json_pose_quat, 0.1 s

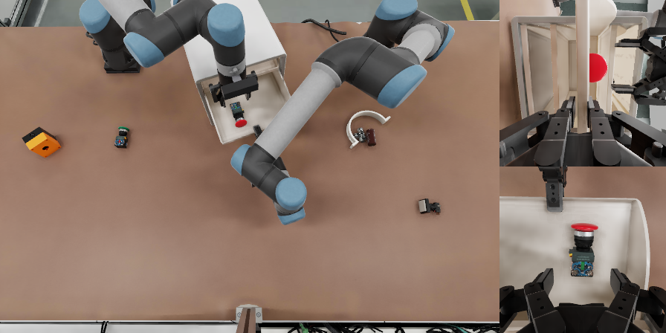R 357 -26 227, -1 0 -100, 34 -94 0, 68. L 434 44 157, -94 -34 2, 3 -3 100, 14. Camera 834 32 938, -34 -2 -94, 0 100 -2
{"right": {"position": [0.357, -0.026, 0.227], "rotation": [0.000, 0.985, 0.172, -0.004], "gripper": 0.068}, "left": {"position": [0.434, 0.044, 0.157], "rotation": [0.576, 0.581, -0.393, -0.420], "gripper": 0.014}}

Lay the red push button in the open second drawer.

{"right": {"position": [0.357, -0.026, 0.230]}, "left": {"rotation": [0.576, 0.580, -0.393, -0.421], "gripper": 0.000}}
